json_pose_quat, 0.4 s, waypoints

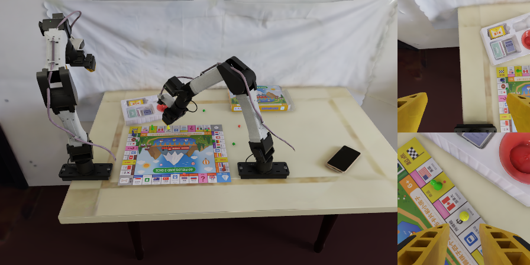R 292 35 59, 32 42 -85, 80 -60 0, 35. L 270 389 329, 48 -1 -87, -3 -100 0, 94. Camera -917 -80 923, 79 -1 -61, -1 -100 0
{"right": {"position": [0.292, 0.035, 0.059], "rotation": [0.121, -0.861, -0.429, -0.244], "gripper": 0.035}, "left": {"position": [0.270, 0.389, 0.329], "rotation": [0.005, 0.968, -0.012, 0.250], "gripper": 0.094}}

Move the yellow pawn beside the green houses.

{"right": {"position": [0.300, 0.045, 0.033], "rotation": [0.116, -0.865, -0.430, -0.232], "gripper": 0.036}, "left": {"rotation": [0.004, 0.968, -0.013, 0.251]}}
